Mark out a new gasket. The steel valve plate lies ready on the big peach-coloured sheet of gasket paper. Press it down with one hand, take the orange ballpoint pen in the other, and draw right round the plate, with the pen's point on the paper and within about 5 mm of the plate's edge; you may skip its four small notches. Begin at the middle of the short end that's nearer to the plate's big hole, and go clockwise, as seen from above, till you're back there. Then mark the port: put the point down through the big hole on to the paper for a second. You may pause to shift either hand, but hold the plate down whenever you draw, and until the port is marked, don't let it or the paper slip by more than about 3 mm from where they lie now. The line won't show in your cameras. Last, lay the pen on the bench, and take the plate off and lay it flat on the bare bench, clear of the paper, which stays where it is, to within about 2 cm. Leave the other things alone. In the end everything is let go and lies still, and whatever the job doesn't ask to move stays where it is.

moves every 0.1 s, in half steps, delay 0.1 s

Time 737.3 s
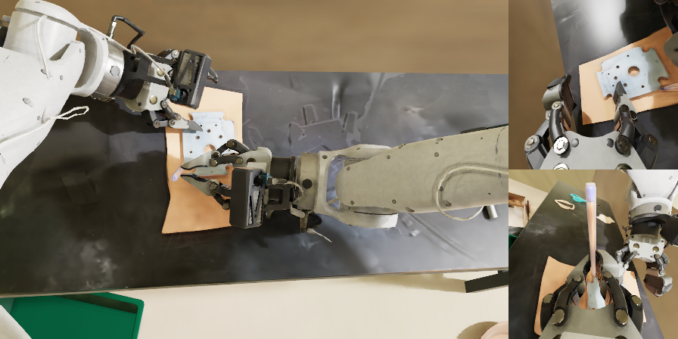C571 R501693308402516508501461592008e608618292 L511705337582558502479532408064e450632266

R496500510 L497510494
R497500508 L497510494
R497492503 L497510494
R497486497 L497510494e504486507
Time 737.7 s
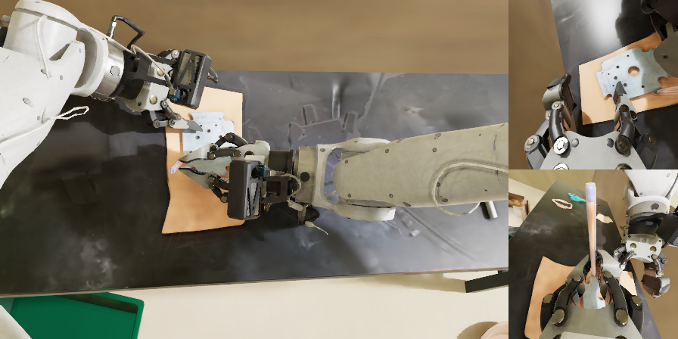C571 R501693310402516508501461592008e608619292 L511705337582558502479532408064e450632267

R508482497 L501498499e503480508
R520482500e528488503 L506488500
R554486509e552488504 L504480501500498500500
R581490518 L501472501501496499500
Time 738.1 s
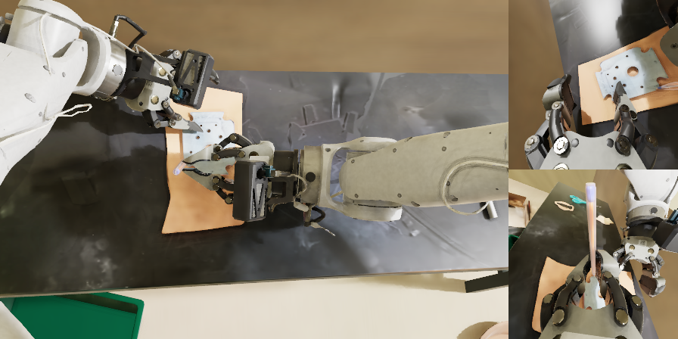C571 R503691309402516507500461592008e611617292 L512705336581559501479531407064e450630267

R572492535480506506493 L496478501500478497500
R548492545462508510493 L496486501499464496500
R527492550456510513493 L489494489497448494509
R518496550455510514493e535540499 L489494483496436493509
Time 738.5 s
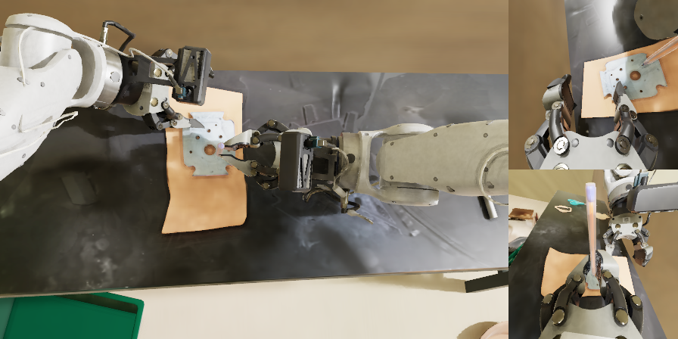C571 R515689315401513507505479598008e621617293 L510702337579559518498531405065e442628259

R514500545453510513493e533546499 L482494470494428492512
R517504548453510513493 L482496465496424490507
R516506544456508513493 L482502456496424490510
R514510542458508511493 L484508450494426489507
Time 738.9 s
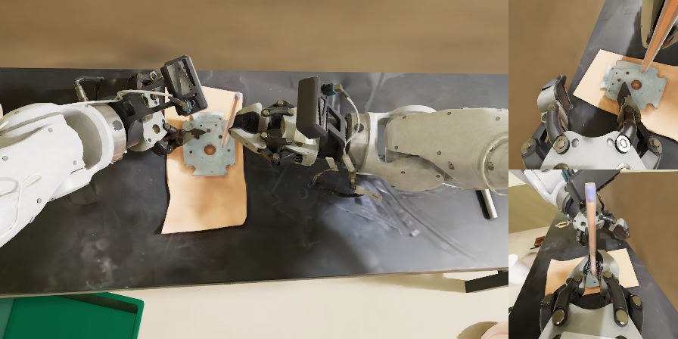C571 R518689324401506509510513599008e626624292 L505701335560556557549531418078e431627241

R510508530470506507493 L487514450494434489508
R508506520483506506493 L489518452494444492505
R504504510492502503493e508516497 L494518460494460494505
R503504503 L500516469496474496500
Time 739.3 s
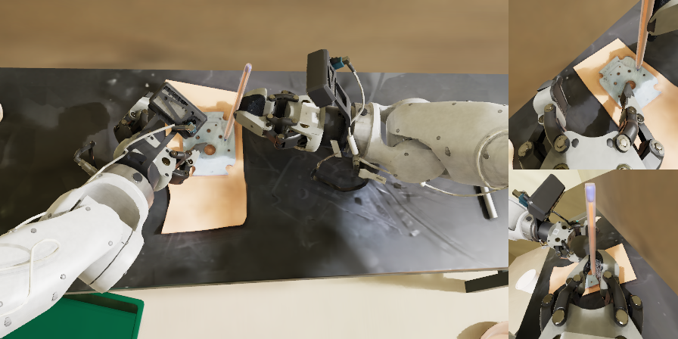C571 R519690329401504512513532594008e627629292 L500703328532553578581527449087e429628233

L503510483497488497500e501516496
L506508489e500510494
L501504496
L499504496
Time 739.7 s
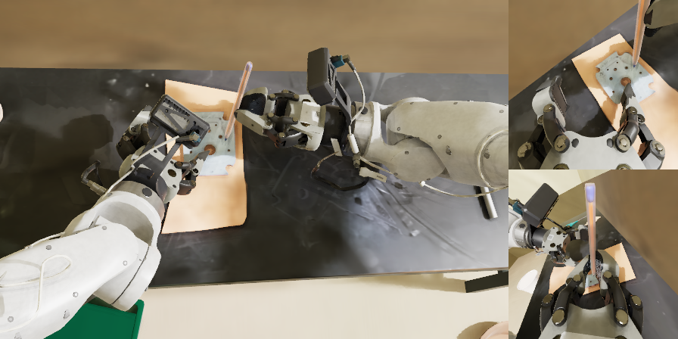C571 R519690329401503512513533593008e627630292 L501704325526553580585526455089e429630232

L500504497
L500504497
hold
hold
hold
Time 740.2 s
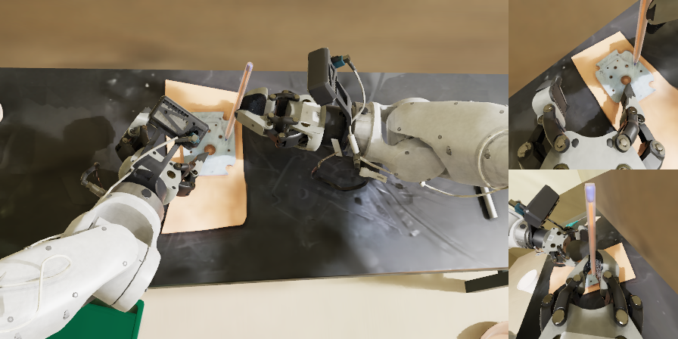C571 R519690329401503512513533593008e627630292 L500704325526554580586525455089e429630232

hold
R489500503 L501502501
R479500504 L501506501
R452496508 L499510499
R432496511 L494514494
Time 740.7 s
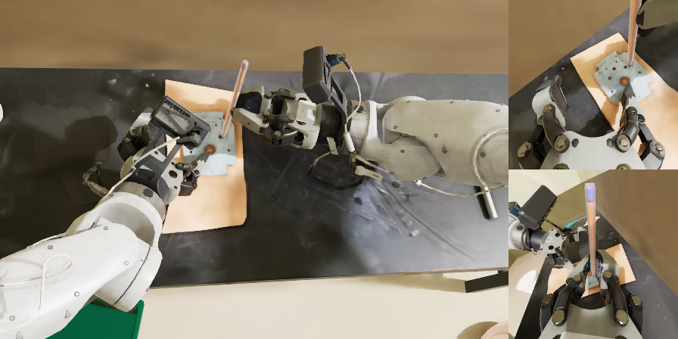C571 R518690330401504512513533593008e626630292 L501704325527554580586525455089e429630233

R425496490 L493514493
R431500467e469522497 L493514493
R459504450e497516497 L493514493
R487502445 L494514494
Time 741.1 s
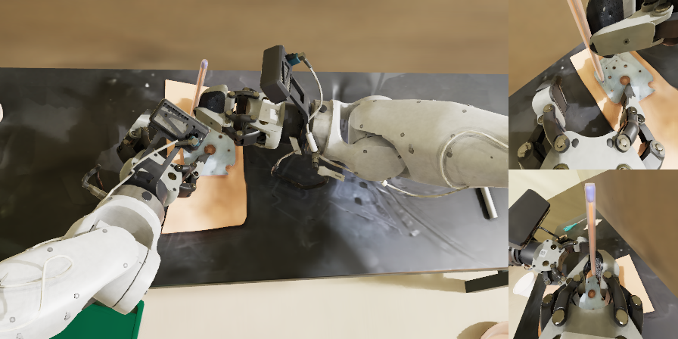C571 R504690328401504513513532594008e619634292 L501705325527553581586525455089e429631233

R501508465 L494514494
R503512486 L494514494
R503512500 L493514493
R501514501 L493512493
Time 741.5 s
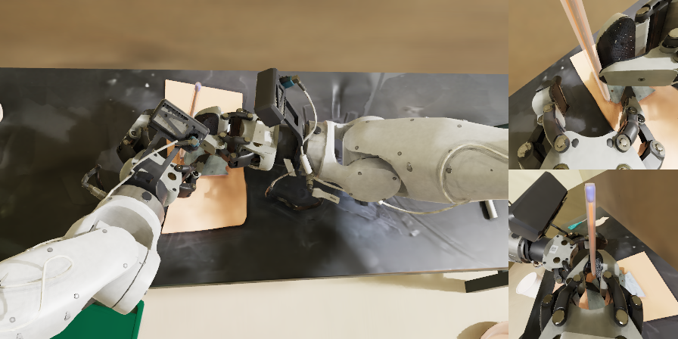C571 R504692322401503512513533593008e620635291 L501705325527552581586525455089e429631233

R500506508 L494512494
R497502511 L494514494
R497502517 L494514494
R497502517 L493512493
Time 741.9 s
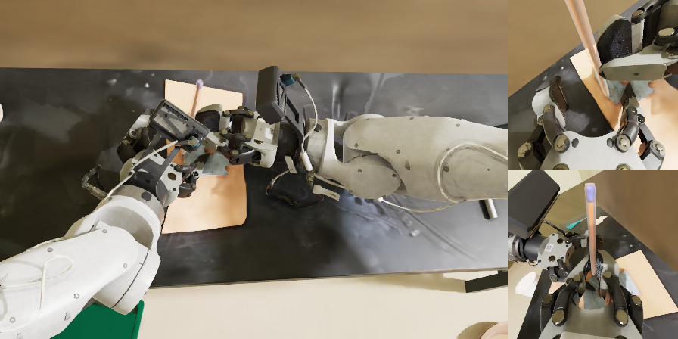C571 R504693324401503512512533593008e619636291 L501705325527552581586525455089e429631233

R496502518 L493512493
R497502520 L494514494
R497500520 L494514494
R499500518 L494512494
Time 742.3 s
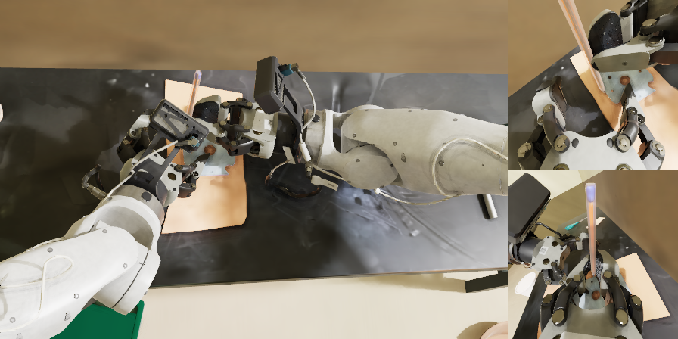C571 R504693327401503512512533593008e618637291 L501705325527552581586525455089e429631233

R497502520e497512497 L494512494
R497502520e497514497 L494512494
R499500518 L494512494
R499500518 L494512494
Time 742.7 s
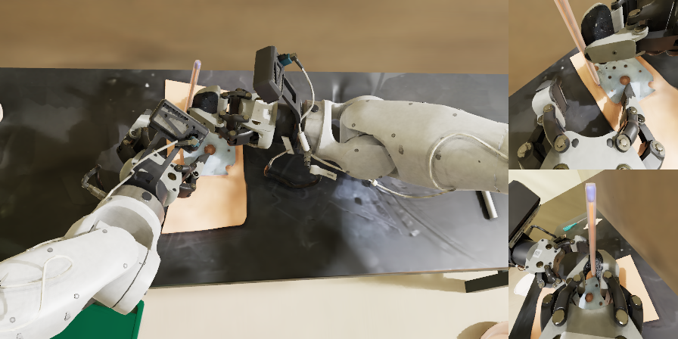C571 R503693330401503512512533593008e617639291 L501705325527552581586525455089e429631233

R497500520 L494512494
R497502520 L494512494
R497502517 L494512494
R497502514 L494512494
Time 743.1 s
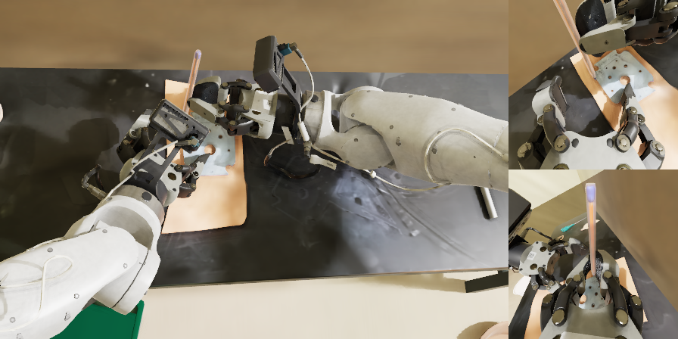C571 R503693334401503512512533593008e615640290 L501705325527552581586525455089e429631233

R500500514 L494512494
R501500513 L494512494
R504500516 L494512494
R503502511 L494512494
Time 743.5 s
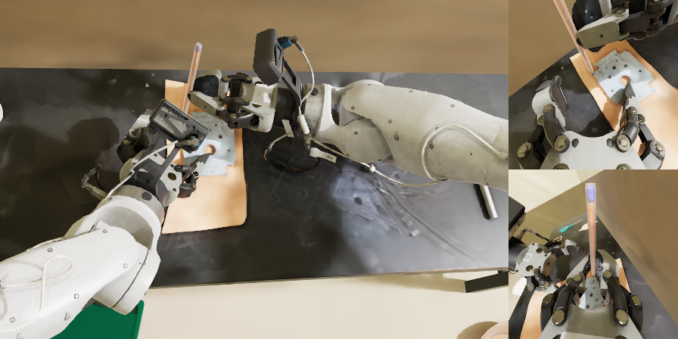C571 R504693337401503512512533593008e614641290 L501705325527552581586525455089e429631233

R506502511 L494512494
R506500514 L494512494
R508500517 L494512494
R508500517 L494512494
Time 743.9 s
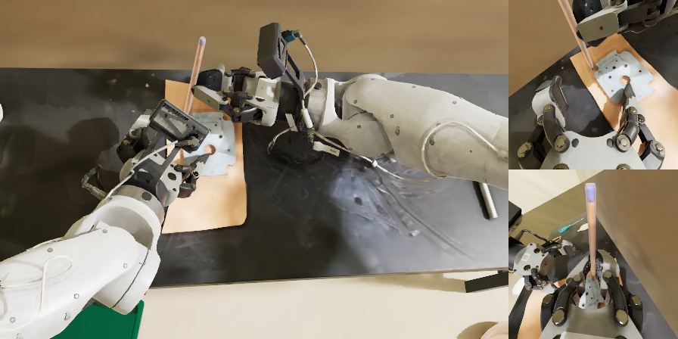C571 R505693339401503512512533593008e614641290 L501705325527552581586525455089e429631233

R507502513 L494512494
R504502510 L494512494
R506502506 L494512494
R508500506 L494512494
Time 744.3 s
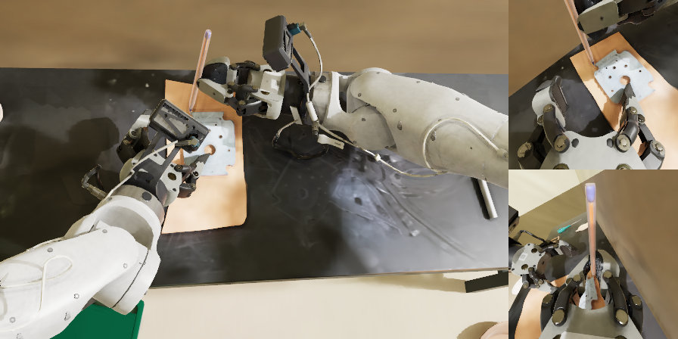C571 R506693341401503512512533593008e613642289 L501705325527552581586525455089e429631233

R513500504 L494512494
R517500503e520504500 L494512494
R520500503e523504500 L494512494
R520500506 L494512494
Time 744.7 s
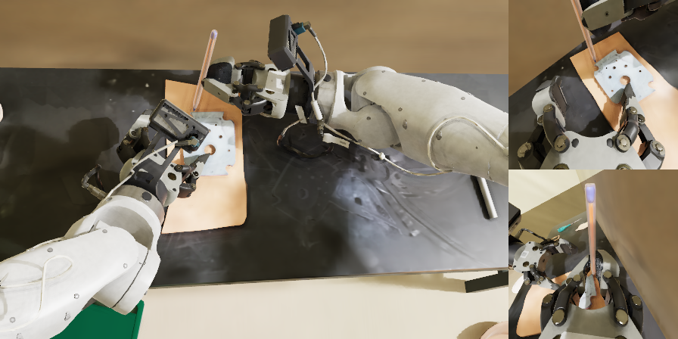C571 R508693342401504512512533594008e615642290 L501705325527552581586525455089e429631233

R518500504 L494512494
R518502501 L494512494
R520500503 L494512494
R520500503 L494512494
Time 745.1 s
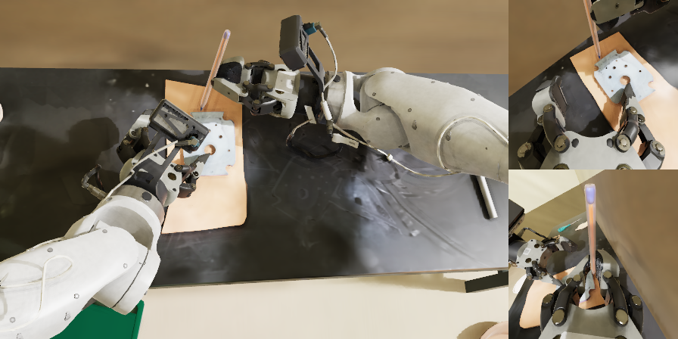C571 R512693342401503512512534593008e618642290 L501705325527552581586525455089e429631233

R521500504 L494512494
R521500504 L494512494
R520500503 L494512494
R517500503 L494512494
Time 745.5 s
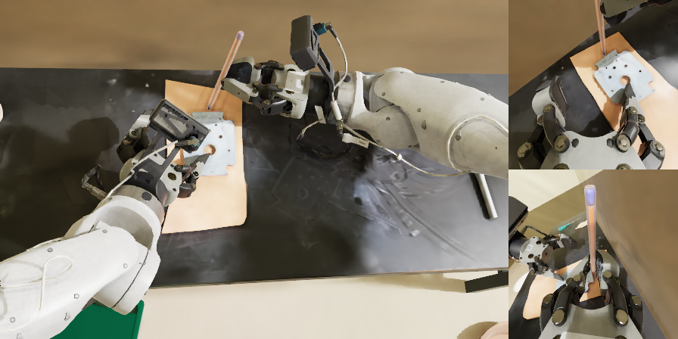C571 R515693342401503512512534593008e621642290 L501705325527552581586525455089e429631233

R517500503 L494512494
R516500504 L494512494
R508500503 L494512494
R504500501 L494512494
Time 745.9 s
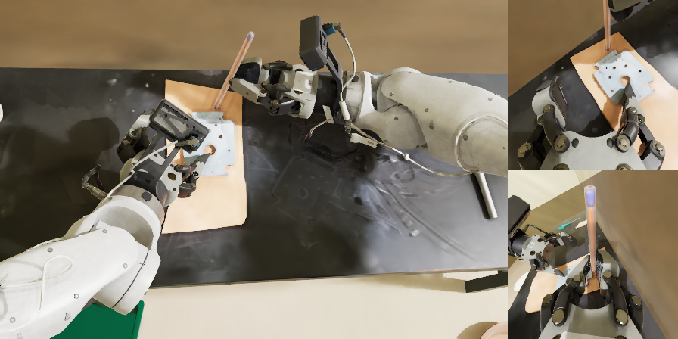C571 R518693342401503512512534593008e623641290 L501705325527552581586525455089e429631233

L494512494
L494512494
L494512494
L494512494
L494512494
L494512494
L494512494
L494512494
L494512494
L494512494
L494512494
R496488499 L494512494
R490476496500500497493 L494512494
R458480474499494484493 L494512494
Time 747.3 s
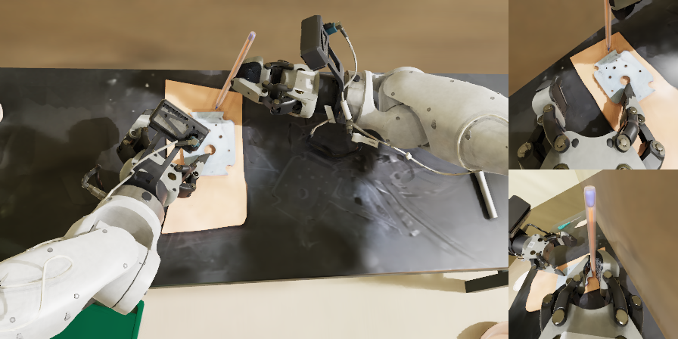C571 R518693342401504512513533593008e623640290 L501705325527552581586525455089e429631233

R431488456496490473493 L494512494
R432488452496488479493 L494512494
R449488460497490486493e484482504 L494512494
R473494482499496493493e494496500 L494512494
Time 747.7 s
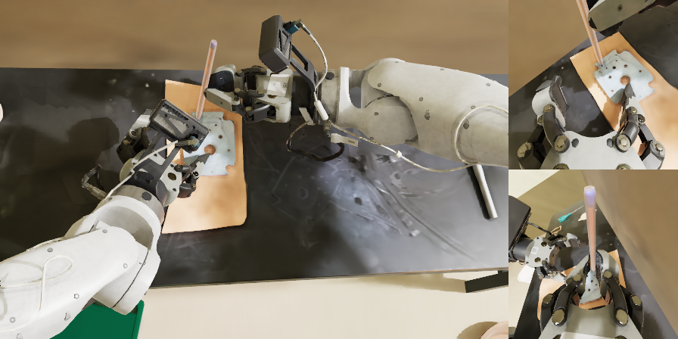C571 R508691336402520507514533593008e621632292 L501705325527552581586525455089e429631233

R486490491 L494512494
R496498499 L494512494
R497498497 L494512494
R497498497 L494512494
R496498496 L494512494
L494512494
L494512494
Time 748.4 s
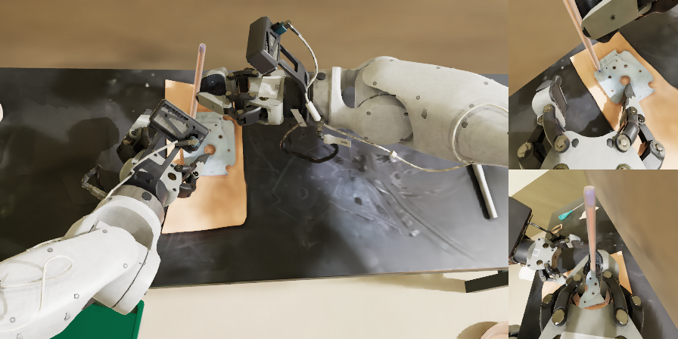C571 R506690334403522506513533593008e620632292 L501705325527552581586525455089e429631233

L494512494
L494512494
L494512494
L494512494
L494512494
R489502500 L494512494
R477504500 L494512494
R479508499 L494512494
R489514500 L494512494
